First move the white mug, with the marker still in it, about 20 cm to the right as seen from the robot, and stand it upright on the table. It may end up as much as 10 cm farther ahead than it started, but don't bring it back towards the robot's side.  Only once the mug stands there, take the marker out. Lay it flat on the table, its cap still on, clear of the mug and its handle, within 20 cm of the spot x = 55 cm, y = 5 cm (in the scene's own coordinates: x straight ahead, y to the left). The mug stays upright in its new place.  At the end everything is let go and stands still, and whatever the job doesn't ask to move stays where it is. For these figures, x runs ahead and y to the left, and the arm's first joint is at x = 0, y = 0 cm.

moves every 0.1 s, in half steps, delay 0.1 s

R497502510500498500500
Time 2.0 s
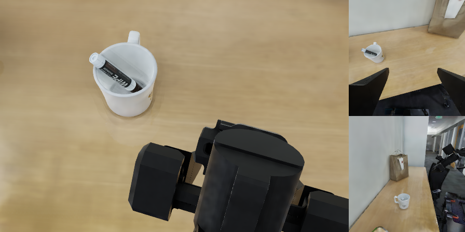C564 R517627295524567571595498469086

R492510537499490502500
R483522572496480505500
R471538604495470506500
R460554623494464508500
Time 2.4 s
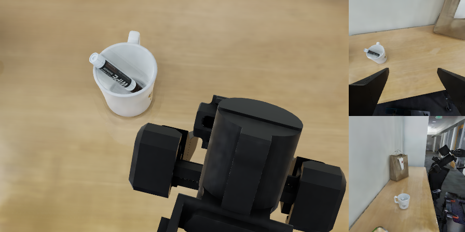C564 R514632308514569571598501480086

R451570634494460508500
R444580633496458509500
R440592625496460512500
R438594608497464510500
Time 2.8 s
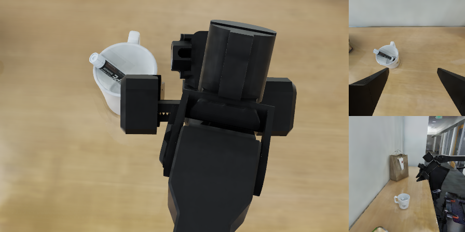C564 R504649334489572568599508507086

R443586585498468509500
R456570562498476506500
R474542538499484504500
R488516516500494503500
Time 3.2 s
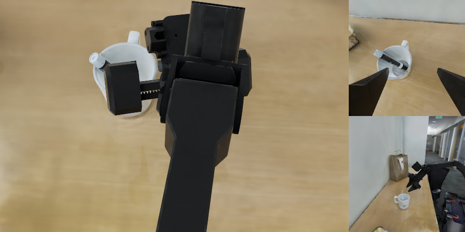C564 R495665348474573564596513524086

R498500503
hold
hold
hold
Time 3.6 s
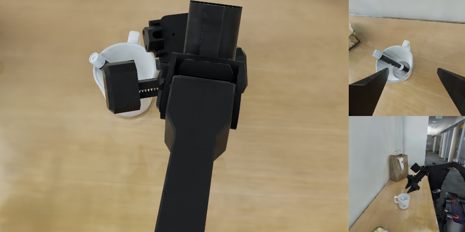C564 R495665348473572564596514525086

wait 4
R495506506500500500481
R495510514501500498481
R493516520501500498472
R491518521501500498487
R490518520503500500476
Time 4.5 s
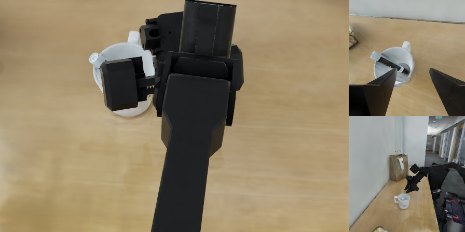C564 R493668351474572564596513525037

R490518520
R490518520500498500493
R493518520500500500506
R496510512
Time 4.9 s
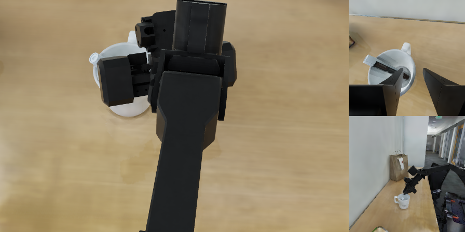C564 R492671354474571565596513525034

R496512509
R493512512
R496512512
R496512512
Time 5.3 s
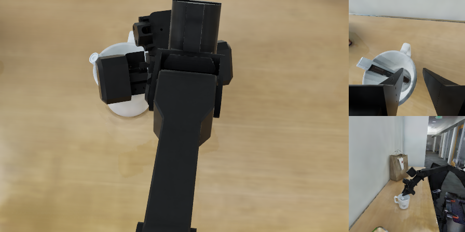C564 R491674357474572565596513525034

R496510512
R498508509
R498504503500498500466
R499502502500500500466
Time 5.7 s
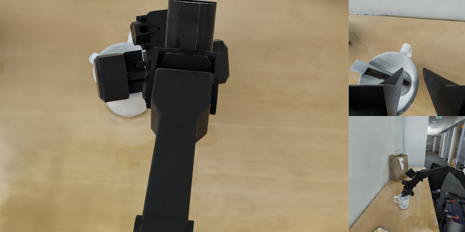C564 R490676358474571565596513525018

R499500502500500500482
R500502500500500500492
R502500501500500500492
R500502500500500500492
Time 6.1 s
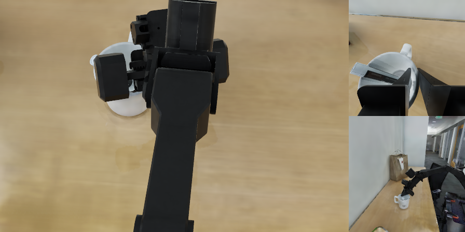C564 R490675358474571565596513525009

R500490500
R500482500
R500472500
R500466500
R500466500
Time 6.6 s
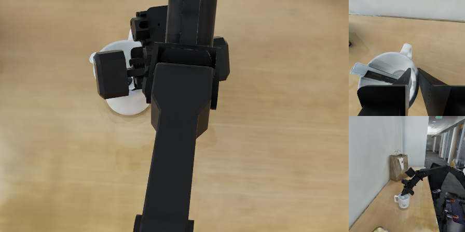C564 R490673358474572564596513525009

R499468502
R499478502
R499488502
R500494500
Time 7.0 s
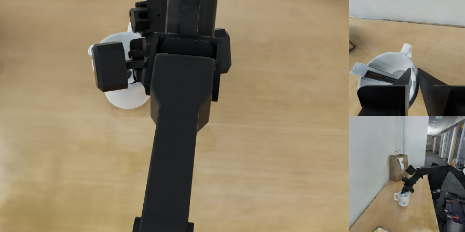C564 R490669358474572564596513525009

R500494500
R500494500
R499492502
R499494502
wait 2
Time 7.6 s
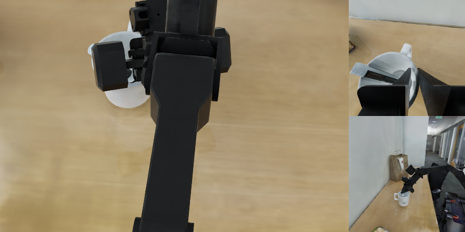C564 R490669358474572565596513525009

hold
R507502498498504499492
R532504494496518499492
R560508490493538500492
R589512482490556500492
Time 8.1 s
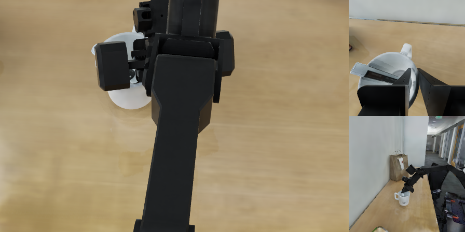C564 R495670357481574565598513513009

R609512472493570500492
R621508464496578499492
R624504453500580500492
R618502444503578500492
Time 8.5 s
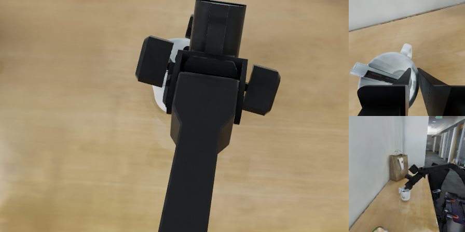C564 R518671349517576562592511462009

R608498441507574498492
R588496444510564497492
R566494452510548497492
R540496470506530499492
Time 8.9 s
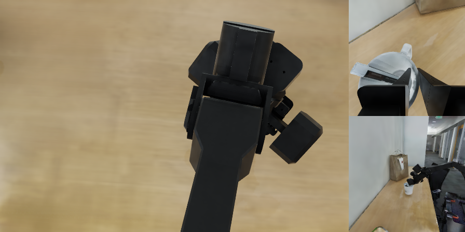C564 R534671339543573554570511429008

R516498489501512498492
R503498500
hold
hold
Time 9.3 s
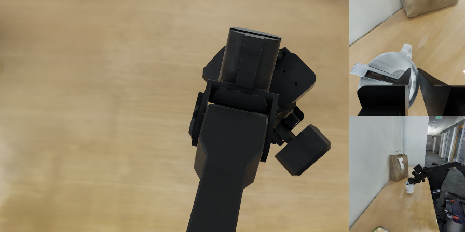C564 R537670337548572551564512424008

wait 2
R502504501
R500508500
R500510500
R500510500
R500510500
R500510500
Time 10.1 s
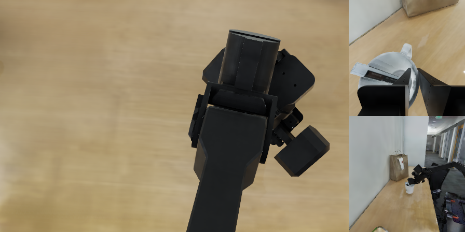C564 R537672337548572551564512424008

R500510500
R500510500
R500510500
R500510500
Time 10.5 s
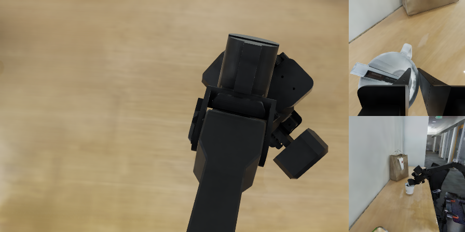C564 R537673336548572551564512424008

R500510500
R500510500
R500508500
hold
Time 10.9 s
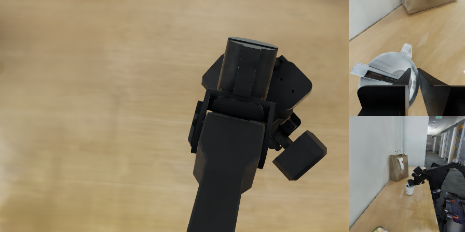C564 R537675336548572551564512424008

hold
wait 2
R500500500502500501520
R500500500502500501520
R503498500500502500518
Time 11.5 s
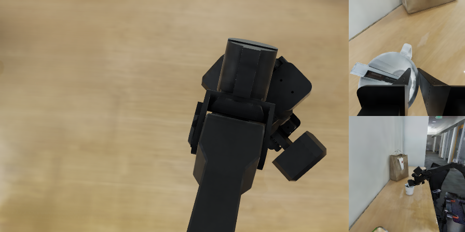C564 R537674337548571552564513424029

hold
R501504498
hold
hold
